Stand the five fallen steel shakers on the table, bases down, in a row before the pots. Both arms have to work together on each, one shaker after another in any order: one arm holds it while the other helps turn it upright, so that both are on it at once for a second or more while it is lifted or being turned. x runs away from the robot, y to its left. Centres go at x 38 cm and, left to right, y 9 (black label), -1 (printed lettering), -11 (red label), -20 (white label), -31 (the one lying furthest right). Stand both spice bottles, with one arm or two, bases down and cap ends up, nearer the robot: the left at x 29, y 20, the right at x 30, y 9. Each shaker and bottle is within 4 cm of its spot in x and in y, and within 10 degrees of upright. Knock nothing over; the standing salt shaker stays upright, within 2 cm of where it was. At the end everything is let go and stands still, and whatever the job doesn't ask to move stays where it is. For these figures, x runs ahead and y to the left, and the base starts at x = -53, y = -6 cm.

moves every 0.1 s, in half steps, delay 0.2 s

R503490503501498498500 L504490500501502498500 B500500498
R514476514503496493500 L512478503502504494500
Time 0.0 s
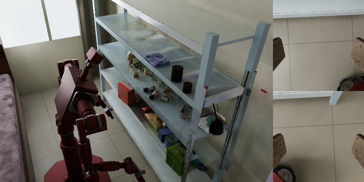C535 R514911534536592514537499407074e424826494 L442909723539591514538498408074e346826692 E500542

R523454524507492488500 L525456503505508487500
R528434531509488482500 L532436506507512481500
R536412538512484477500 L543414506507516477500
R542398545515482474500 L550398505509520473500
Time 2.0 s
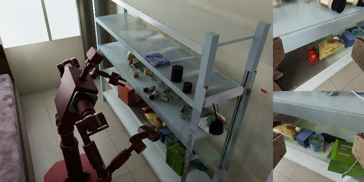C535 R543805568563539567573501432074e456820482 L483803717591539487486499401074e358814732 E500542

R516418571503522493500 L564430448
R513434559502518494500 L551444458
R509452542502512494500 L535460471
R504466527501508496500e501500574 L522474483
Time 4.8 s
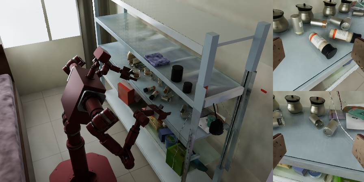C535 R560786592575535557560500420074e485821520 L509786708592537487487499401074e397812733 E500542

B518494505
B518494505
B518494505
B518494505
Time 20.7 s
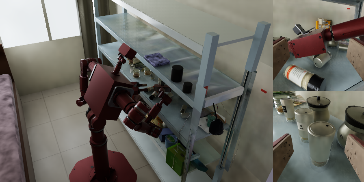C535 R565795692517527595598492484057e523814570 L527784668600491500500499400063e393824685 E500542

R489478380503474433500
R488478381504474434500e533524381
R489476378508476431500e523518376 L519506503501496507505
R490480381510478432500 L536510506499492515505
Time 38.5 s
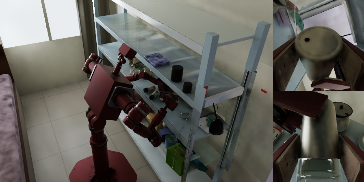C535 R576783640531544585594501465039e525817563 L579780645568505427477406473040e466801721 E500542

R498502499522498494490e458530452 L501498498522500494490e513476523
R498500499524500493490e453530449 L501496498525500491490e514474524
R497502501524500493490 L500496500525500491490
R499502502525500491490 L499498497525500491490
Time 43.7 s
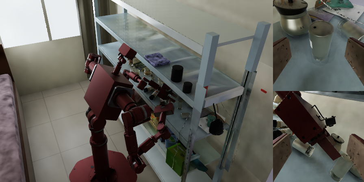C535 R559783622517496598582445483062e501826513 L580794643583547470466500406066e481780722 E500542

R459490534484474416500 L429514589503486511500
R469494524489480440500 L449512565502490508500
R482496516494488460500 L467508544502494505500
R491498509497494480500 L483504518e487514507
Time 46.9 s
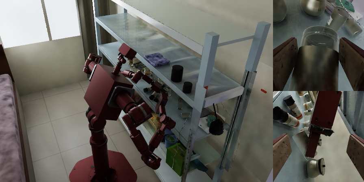C535 R552782637508505600529404502062e516826520 L569794657579546460483453413042e467793732 E500542

R485496560503536486500 L489468517411478522490
R486498538503526490500 L489468517412482523490
R491500520503516495500 L490470515417488523490
R497500510501508498500e455494519 L492476510438492518490
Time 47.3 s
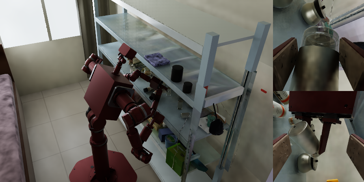C535 R549782650531501595519402495062e501828533 L567787661582528450507409460042e456807725 E500542

Re477496513 L496486507459496512490
L498494504481498506490
hold
hold
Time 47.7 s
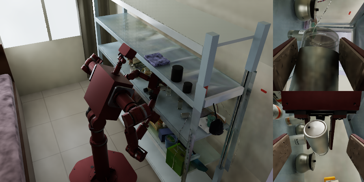C535 R549781651534500594517402494062e493828537 L566783663582518445517402493042e452812720 E500542

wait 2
R507502513
R512502527
R518502542
R521502553
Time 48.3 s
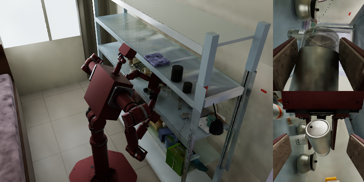C535 R551782653535501594518402494062e494827540 L566783663582518446517402493042e451812720 E500542

R516498541501500498492
R509498525501500498492
R504500514500500500470
R502498505500500500471
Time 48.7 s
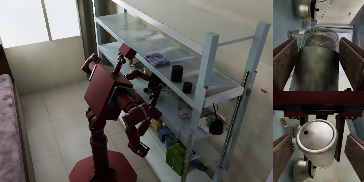C535 R555782661535500594518402494055e497827546 L566783663582518446517402493042e451812720 E500542

R501498503500500500485
R501500503500500500485
R502500501498498504485e515500501 L500502500498498504490
R502498501496498507490e517500507 L498502499496498507490
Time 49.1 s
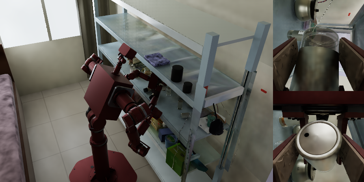C535 R555782662535500594517402494042e498826547 L566783663582518446517402493042e451812720 E500542

R501496498493496512490 L498502499493496512490e507496499
R501498498491494516490 L499504502491494516490
R500496500489492519490 L499504502489492519490
R500494500488490523490 L498504499488492523490
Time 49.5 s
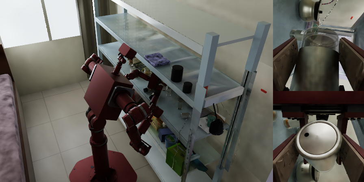C535 R555782662531508595526403499042e502825551 L566784664582523448526403498042e453812719 E500542

R501494498488490523490e556486535 L498504499486492522490
R501494498488490523490e567484532 L497504501486490522490
R503492499486492522490 L496504498488490523490e519486503
R502492501487492520490 L498502499488490523490e521482512
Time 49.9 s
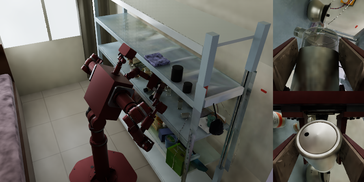C535 R555782662522522595542410511042e510822559 L566785664581532450542410510042e456811716 E500542

R503496499488492521490 L498504504488492521490
R503494499489492519490e548478524 L497504501489492519490
R502494501492494514490e543482517 L498504499492494514490
R502496501494496511490 L498502499494496511490e510486519
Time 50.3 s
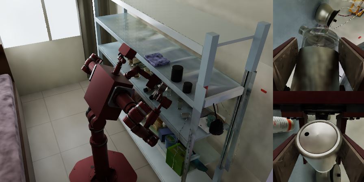C535 R555780662512533594555419522041e519817566 L565786664578540453554419521042e460808717 E500542

R500500500496496507490 L498502499496498507522e508486527
L499500502498498504522
L500500500499498502507
hold
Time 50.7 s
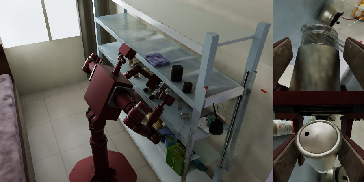C535 R555780662508537593558423526041e524815568 L565786663577542452558422525063e462806718 E500542

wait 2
L489494508
L479488514
R510504499499510511490 L459480530504502497500
R520508497498518520490 L441474545507504495500e474502547
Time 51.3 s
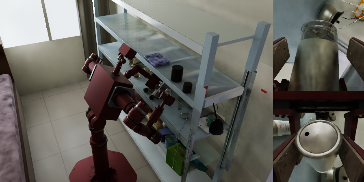C535 R555780662508537593558423526041e523815569 L562785664577542453558422525063e460806721 E500542

R537516495500536534490 L436478563517508486500
R554522493501552548490 L435482578525514479500
R558526493503556554490e474496518 L441488579529516477500
R559528491506560556490e487492516 L448492579530516473500e427506558
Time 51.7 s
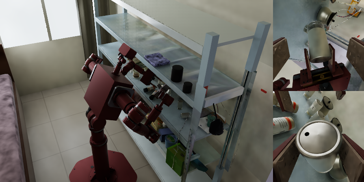C535 R563783661522541589580441507041e518814572 L549779677578540452551415511063e453806731 E500542

R562526490509562550490 L464496558522510480500e445508534
R561526492512560550490 L476500535512506491500
R552530492514556546490e488488518 L490502515505504496500
R549534490512552541490e505496507 L498502504
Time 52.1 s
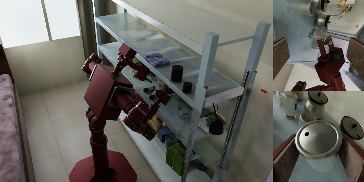C535 R577788659543548576590478463041e513812577 L541778689579537451538408491063e443807741 E500542

R535540494507532524490
R516546500505516512490
R505540498502508505490e516524466
R501532498e534526459
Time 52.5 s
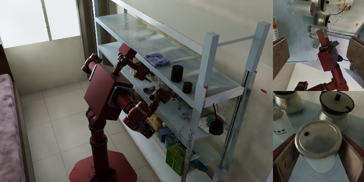C535 R584797658552553567579500439041e511812578 L541778690580536451537407492063e441807742 E500542

R501522498 Le504506489
R501512498 Le505508487
R500506500e516506488
Re516504491
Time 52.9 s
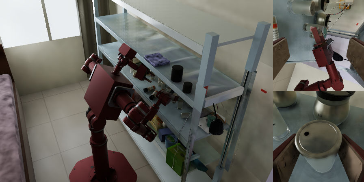C535 R584801657553554566578500438041e513815573 L541778689579536451537407492063e441807741 E500542

hold
hold
hold
hold
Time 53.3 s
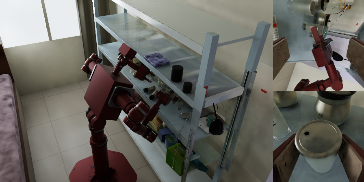C535 R584801657552553566578501438041e515815572 L541778689579536451537407492063e441808741 E500542

hold
R498500499500500500517
R499498497500500500517
R501500498500500500507
R500500500e513502493
Re513502493
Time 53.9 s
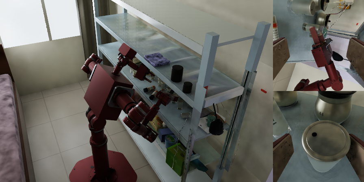C535 R584802657552554566578501438057e515815572 L541778689579536451537407492063e441808741 E500542

hold
hold
hold
R491488488 L509502487499496497500
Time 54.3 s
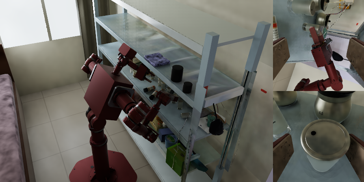C535 R584802657552554566578501438057e516816571 L541778689579536451537407492063e441809738 E500542

R481474476 L517502473498492492500
R478454449503510499500 L535506444492486486500
R479438425504520497500e505500498 L549510422489480483500
R499442406506536494506e505504496 L555512407489476478500
R519450394508550490507 L560512403487474477500e479548322
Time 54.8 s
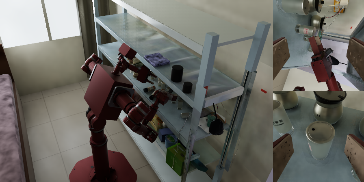C535 R579793647557553563574502432057e515816571 L548779680587526459528404499063e441815724 E500542

R523490392502556496500 L556512405486476479500e473530328
R525520393498556504500 L552512410488476480500
R526540394496554507500e491512484 L537512441493482487500
R526552398495554509500e499512481 L522508455492492493500e489496449
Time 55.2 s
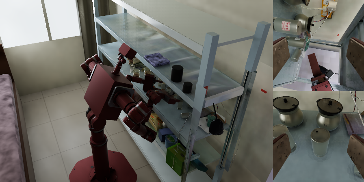C535 R585789624579550536541501409063e512817570 L561781661597508476511401511063e438822694 E500542

R518542425496540507500 L512500482496496495500e503500504
R510528453499524506500 L503502495
R505514478498512504500
R500504496e511502497 Le502500513
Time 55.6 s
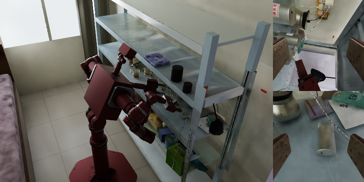C535 R588797608583555511512501401063e510818568 L564782655598503479507401515063e436822683 E500542

Re512502495 Le502500513
hold
hold
hold
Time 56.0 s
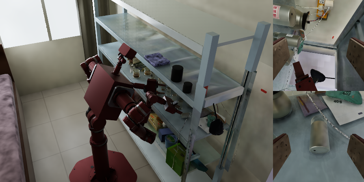C535 R588798606583556508510500401064e511818568 L564782655598503479507401515063e436822684 E500542

R485520506500498509486
R471538511498496520486
R476552510498496524495
R487558507498498524500e512502495
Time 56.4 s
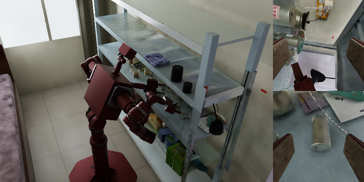C535 R585801608579561509512500401051e511818568 L564782655598503479507401515063e436822685 E500542

R504546497498498517500e528504486
R519530490497498510500
R531518490
R537508491
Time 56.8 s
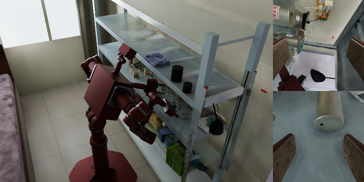C535 R585811608570571510514500401051e512818567 L564782655598503479507401515063e436822685 E500542

R540502497
R544500503e539494496
R537498504e534494496
R532498504
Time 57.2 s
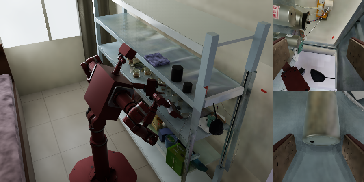C535 R593813607569571509514500401051e517818566 L564782655598503479507401515063e436822685 E500542

R519500503500500500476
R506500501500500500476
R500500500500500500488
R500498500500500500488
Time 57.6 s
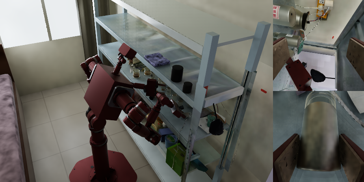C535 R597812608569571509514500401040e521817566 L564782655598503479507401515063e436822685 E500542

R500500500500500500488
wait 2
R494494506501500498490
R488488514502500496490
R478456520503500481490 Le510500531
R470426522506500469490 Le512500541
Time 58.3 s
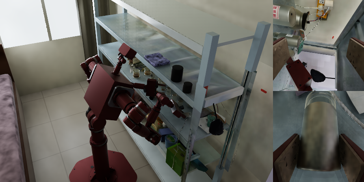C535 R597812609570571509513500401040e520817566 L564782655598503479507401515063e436822686 E500542

R468420526522494469490
R469422528536488472490
R473448545553478490490 Le512498536
R479470564567466507490 Le515496547
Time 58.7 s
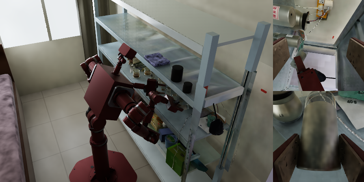C535 R591795614583551522518513402040e516819564 L564782655598503479506401514063e438822690 E500542

R489478567569462520490
R494482570566462529490
R481482547560460540490 L502500492
R465480522556458544490 L506500485e520492527
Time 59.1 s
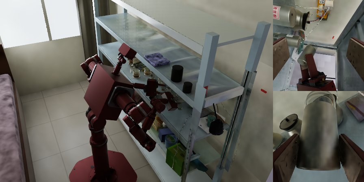C535 R587789630565537566537561429040e513823556 L564782655598503479507401515063e439821693 E500542

R450480512547458551490 L513502477e525490521
R441482508542456557490 L516502470
R450480520535454560490 L513500473
R465478531528454561490 L509500480
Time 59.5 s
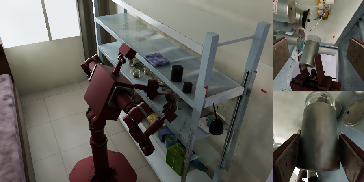C535 R577785634527526593522592468040e516822554 L566782651598504479507401515063e442820694 E500542

R479482525519466545490e547482519 L505500491e522490530
R486486517512478529490e532490504 Le524490545
R493498508504488514490
hold
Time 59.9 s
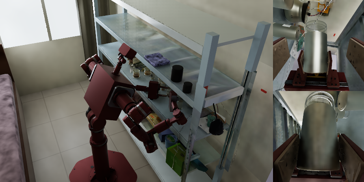C535 R572782638496515599494599485040e522820558 L567782647598504479507401515063e445819694 E500542

hold
hold
hold
hold
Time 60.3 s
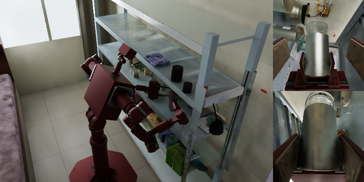C535 R572782639494514599492599486040e524819558 L567782647598503479507401515063e446819696 E500542

hold
hold
hold
L517502498
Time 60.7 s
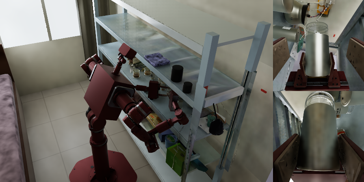C535 R572782639494514599493599486040e524819558 L567782647598503479507401515063e447818697 E500542

L534502496
L549500493
L562502491
L548500492501500498492
L529498493501500498492
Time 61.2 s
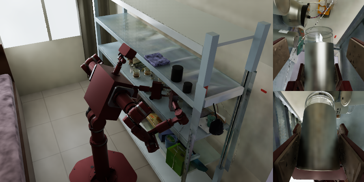C535 R572782639494514599493599486040e524819558 L577784646598504479507401515063e451816696 E500542

L514498496500500500469e515490506
Re502504488 L505498498500500500471e511494508
Re503504486 L503500499502500501489
L503500499500500500489
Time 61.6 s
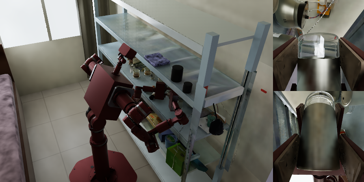C535 R572781639494514599493599486040e524819557 L581783646598503479507401515040e455814695 E500542

R498500499498502504490 L502500501499500502489
R498498499496502507490 L500502500499502506490
R500498500495504513490 L501504498498504512490
R499498502493504517490 L501504498495504518490
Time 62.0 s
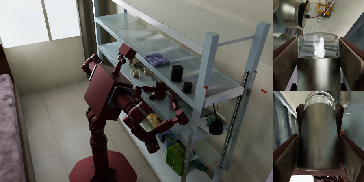C535 R572782638494515599490598485039e525819557 L581784645597506478510402516040e457812696 E500542

R499498502491506520490 L499506497493506521490
R500498500492506523490 L499504497490506522490
R500496500491506525490 L499504497492506523490
R499496502489508524490 L499506497492508523490e541462543
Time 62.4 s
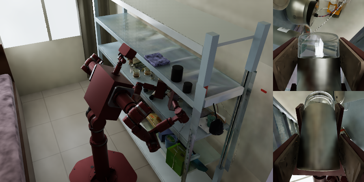C535 R572782639495520598474594480039e527818559 L581785645595519474525405521040e463808701 E500542

R501496503489508524490 L498506499492508523490e541458545
R502496501491506525490e522492501 L498504499492506523490
R502498501491506520490e522494498 L497504496493506521490
R500498500491506520490 L497504496494506519490
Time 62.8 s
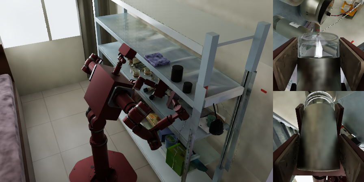C535 R572781639496526596457586475039e529816561 L580786644588534468542413526040e470801707 E500542

R502498501494504515490 L498504499496504516490e523470524
R502498501496504511490 L498502499496504511490e520472527
R502498501496502507490 L500500500499502506524
L500500500498502504524
